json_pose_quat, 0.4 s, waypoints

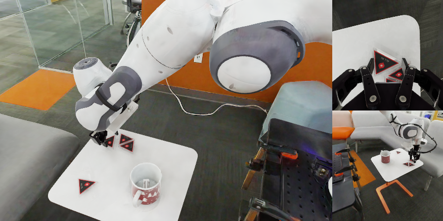R 719 -59 19, -1 -14 -99, -9 -99 14, 61. Camera 312 412 632, 29 -73 -61, -91 -40 5
{"arm": {"position": [0.719, -0.059, 0.019], "rotation": [0.070, 0.996, -0.047, -0.004], "gripper": 0.061}}

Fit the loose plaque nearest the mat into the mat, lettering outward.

{"arm": {"position": [0.716, -0.073, 0.017], "rotation": [0.071, 0.996, -0.047, -0.002], "gripper": 0.021}}
